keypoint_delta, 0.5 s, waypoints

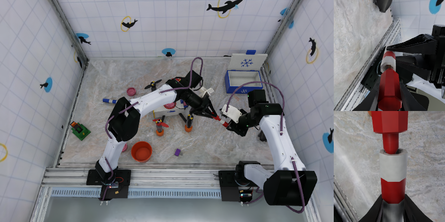R 264 799 367, -35 91 20, 51 1 86, 20. L 188 763 407, 79 45 -42, 40 -89 -21, 20. Camera 950, -2 87 49, 100 2 0

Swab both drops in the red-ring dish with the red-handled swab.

R497498501511501519490500485 L515510494493517507508482499
